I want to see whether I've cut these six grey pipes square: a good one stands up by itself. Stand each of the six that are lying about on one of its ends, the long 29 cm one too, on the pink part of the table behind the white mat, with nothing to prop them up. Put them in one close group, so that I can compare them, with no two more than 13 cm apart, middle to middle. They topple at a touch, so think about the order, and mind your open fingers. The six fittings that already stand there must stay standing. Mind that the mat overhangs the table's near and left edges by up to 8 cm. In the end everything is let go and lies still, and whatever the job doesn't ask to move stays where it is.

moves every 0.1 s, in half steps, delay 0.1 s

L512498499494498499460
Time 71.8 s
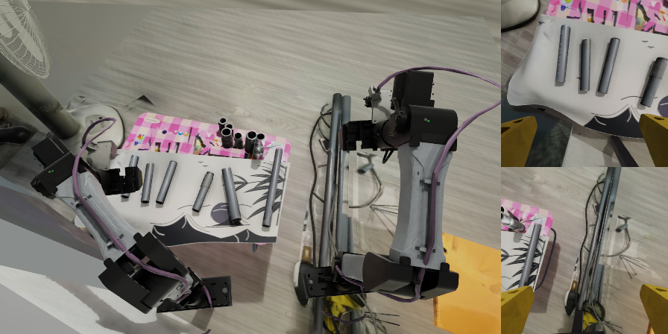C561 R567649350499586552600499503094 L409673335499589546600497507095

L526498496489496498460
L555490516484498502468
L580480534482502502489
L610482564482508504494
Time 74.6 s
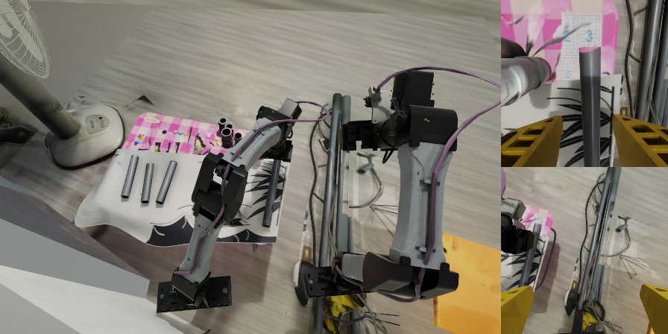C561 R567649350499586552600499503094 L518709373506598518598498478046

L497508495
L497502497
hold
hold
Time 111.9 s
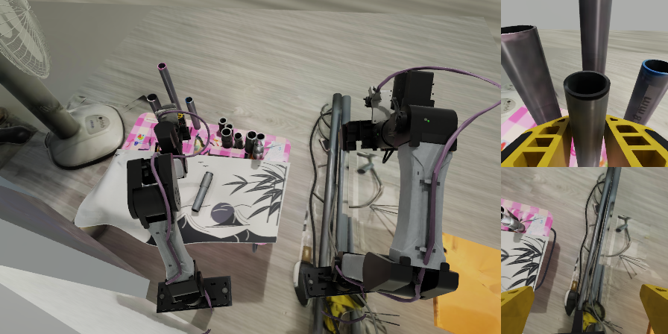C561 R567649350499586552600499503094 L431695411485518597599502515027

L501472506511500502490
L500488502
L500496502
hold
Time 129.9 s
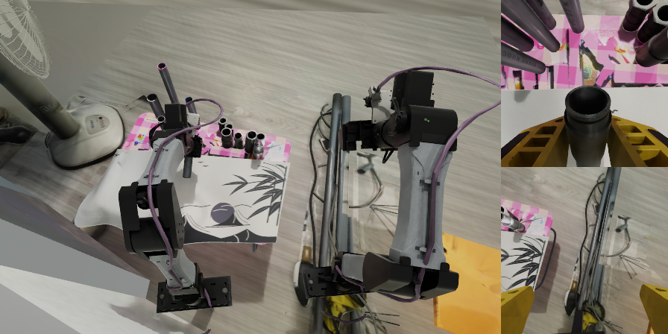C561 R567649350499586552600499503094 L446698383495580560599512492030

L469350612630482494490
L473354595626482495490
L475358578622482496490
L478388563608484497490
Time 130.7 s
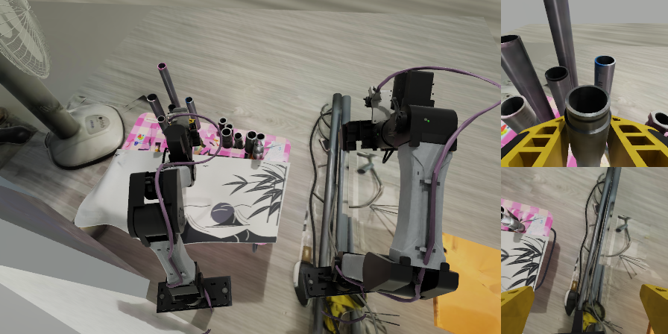C561 R567649350499586552600499503094 L441695402485524596599503514030

L507486521525498500490
L506466515525500502490
L503452512525500502490
L502450510523500503490
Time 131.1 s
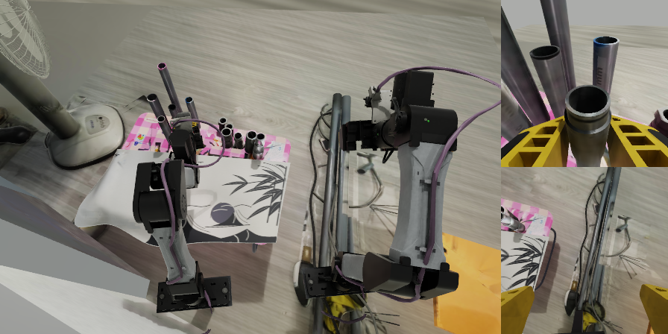C561 R567649350499586552600499503094 L442699404485522596599503515030

L502454510521500503490
L502456508519500502490
L502456508519500502490
L502460508519500502490
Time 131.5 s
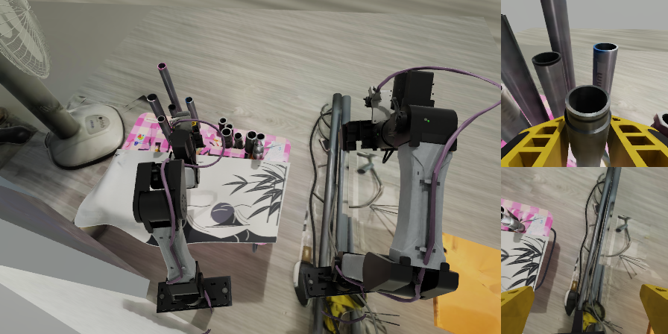C561 R567649350499586552600499503094 L442698404485520597599502515030

L501464506517500502490
L501474506513500501490
L499486502506500501490
L499496502
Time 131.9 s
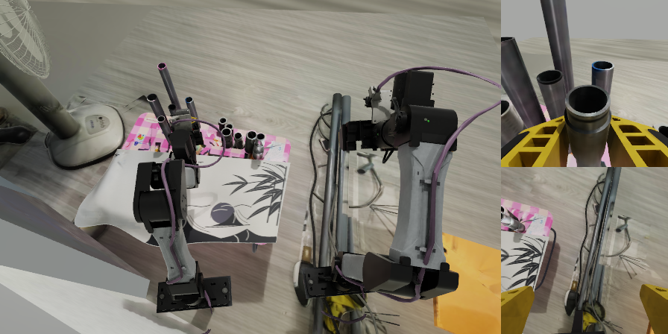C561 R567649350499586552600499503094 L442694405485514598599502515030

hold
hold
hold
L500504500
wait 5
L499510504
L498518509
L497526513
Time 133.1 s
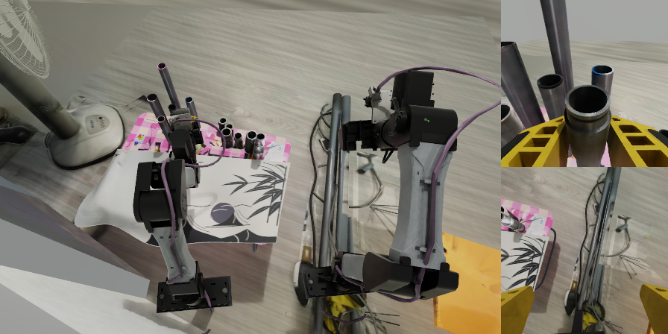C561 R567649350499586552600499503094 L442694406485513598599502515030

L497528513498500500490
L498522509
L498512509
L497502505
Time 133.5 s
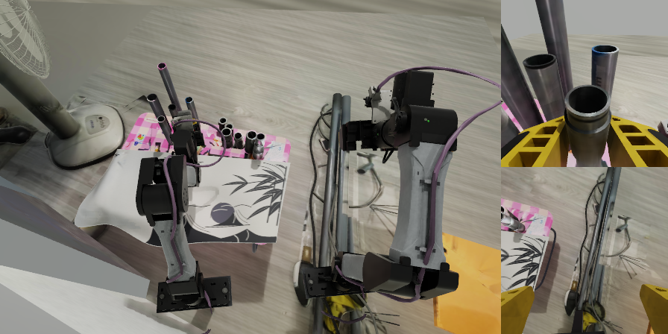C561 R567649350499586552600499503094 L442700407485517597599502515030

L497500505
L498498500504500501520
L498496500502500501520
L498498499502500500518
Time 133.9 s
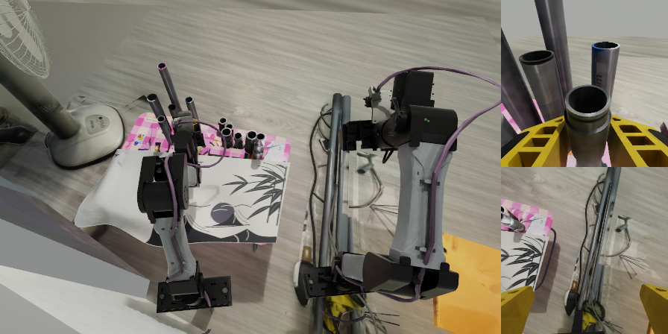C561 R567649350499586552600499503094 L442701408485515598599502515048

hold
hold
hold
L500490490504500501500
L501486479506500501500
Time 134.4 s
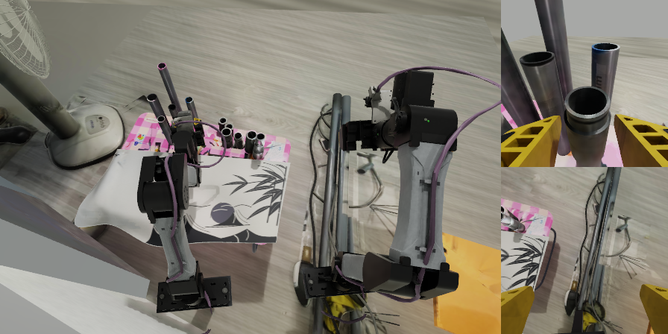C561 R567649350499586552600499503094 L442700408485514598599502515049

L508488447
L511492417500498500500
L516476393496498501540
L519448389498498500540
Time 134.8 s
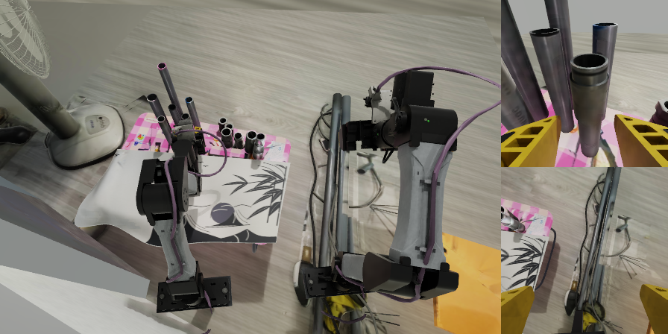C561 R567649350499586552600499503094 L443705397485519597599503515066

L519424407504500501528
L515424424504500501507
L510444448502500500500
L508466463500500500500
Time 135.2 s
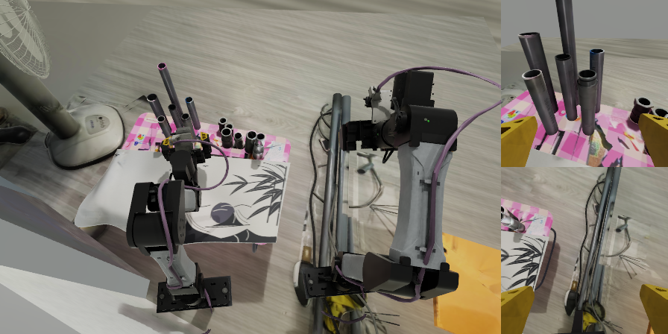C561 R567649350499586552600499503094 L445690385485512598599502515093

L507492476
L504508483494500499500
L505512485494500499500
L503508485
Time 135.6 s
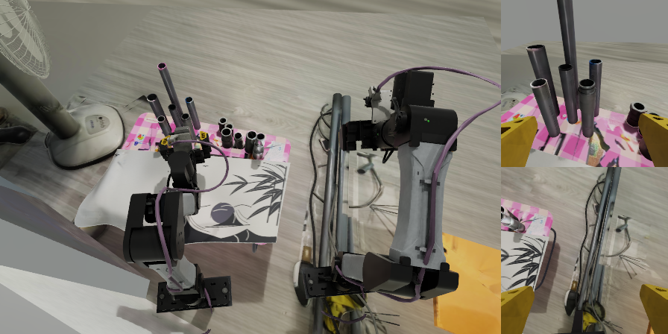C561 R567649350499586552600499503094 L446688384485512598599502515093

L503506485
L503506487
L504502489
L503498495
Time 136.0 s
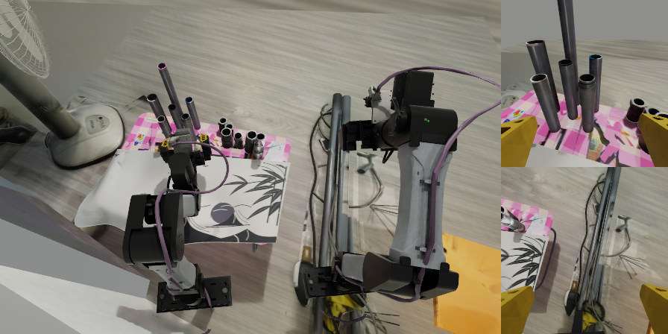C561 R567649350499586552600499503094 L446689383485514598599502515093

L501498498
hold
hold
hold
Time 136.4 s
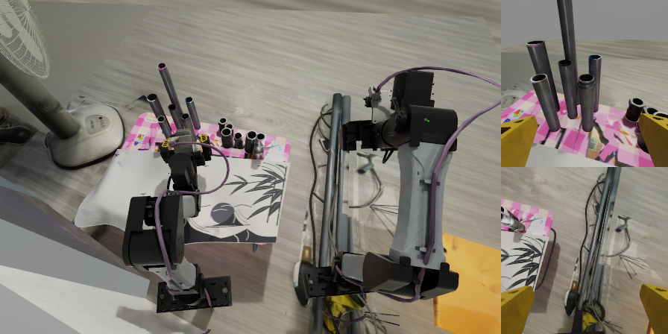C561 R567649350499586552600499503094 L446689382485514598599502515094

hold
hold
hold
hold
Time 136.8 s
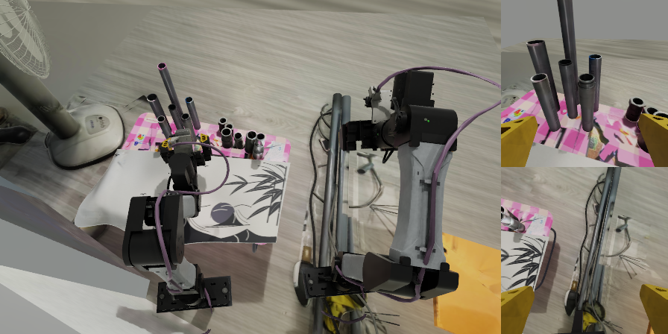C561 R567649350499586552600499503094 L446689382485514598599502515094

hold
hold
hold
hold
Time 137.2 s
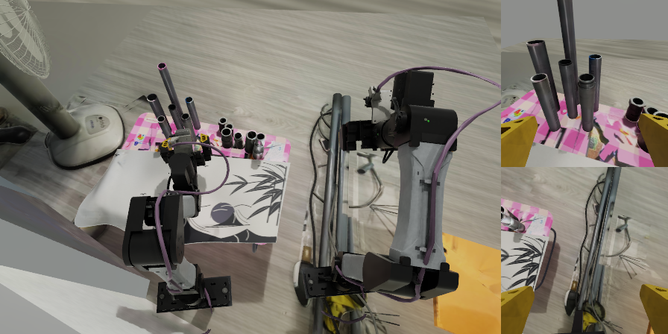C561 R567649350499586552600499503094 L446689382485514598599502515094

hold
hold
hold
hold
